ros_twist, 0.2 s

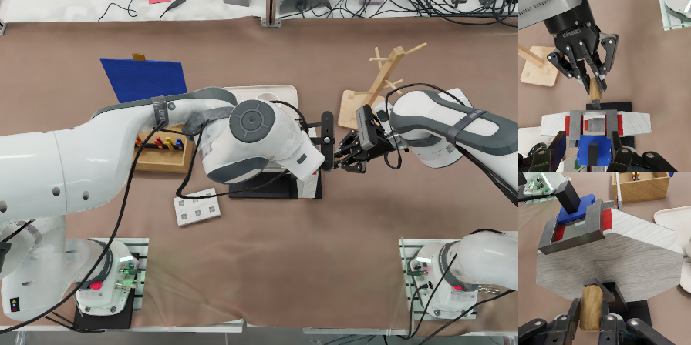R 280 -180 204, -12 67 -73, 98 -1 -18, 23. L 255 -83 314, 22 -38 -90, -97 1 -24, 49. Camera -43 27 1046, 32 1 -95, 0 -100 -1

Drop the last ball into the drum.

right_twist: {linear: {x: 0.000, y: 0.000, z: 0.000}, angular: {x: 0.00, y: 0.00, z: 0.00}}
right_gripper: {position: 0.000}
left_twist: {linear: {x: -0.001, y: 0.047, z: -0.008}, angular: {x: -0.56, y: 0.01, z: -0.13}}
left_gripper: {position: 0.050}
